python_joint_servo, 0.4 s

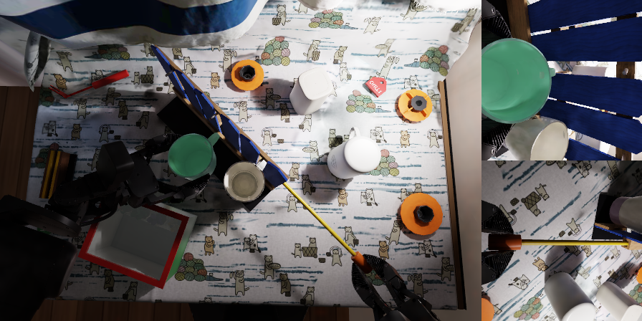R joints 84 -23 5 -137 32 15 1, 48 -205 114, 54 17 -83, 68 -67 31, 20. L joints 36 28 -4 -111 0 7 -41, 249 126 91, 41 -72 -56, -84 -54 9, 84. Camera 157 24 691, 15 2 -99, 2 -100 -1
right.servo_j([1.467, -0.397, 0.084, -2.398, 0.551, 0.259, 0.021])
right.gripper.move(0.020)
left.servo_j([0.621, 0.488, -0.078, -1.942, 0.002, 0.114, -0.715])
left.gripper.move(0.084)

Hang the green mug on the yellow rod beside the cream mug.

right.gripper.move(0.016)
left.servo_j([0.597, 0.480, -0.092, -1.944, -0.004, 0.138, -0.713])
left.gripper.move(0.043)
